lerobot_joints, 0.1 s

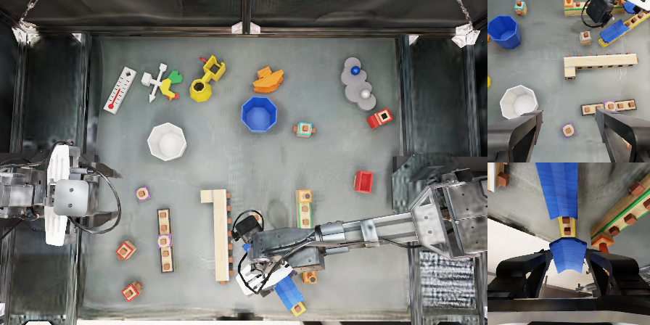R joints 13 23 -1 29 75 60, -198 -79 103, -44 -22 -87, 53 -85 -6, 43. L joints -5 -47 38 4 64 -6, -8 235 270, 0 -57 -82, -100 1 0, 55. Camera -8 10 864, 10 -1 -100, 1 -100 1
{"right_j1.pos": 12.6, "right_j2.pos": 23.4, "right_j3.pos": -0.7, "right_j4.pos": 28.9, "right_j5.pos": 75.3, "right_j6.pos": 60.2, "right_grip.pos": 71, "left_j1.pos": -5.0, "left_j2.pos": -47.4, "left_j3.pos": 38.4, "left_j4.pos": 3.6, "left_j5.pos": 63.6, "left_j6.pos": -5.9, "left_grip.pos": 90}

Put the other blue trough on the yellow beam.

{"right_j1.pos": 18.0, "right_j2.pos": 26.9, "right_j3.pos": -3.4, "right_j4.pos": 29.5, "right_j5.pos": 76.0, "right_j6.pos": 62.0, "right_grip.pos": 50, "left_j1.pos": -5.0, "left_j2.pos": -47.4, "left_j3.pos": 38.4, "left_j4.pos": 3.6, "left_j5.pos": 63.6, "left_j6.pos": -5.9, "left_grip.pos": 91}
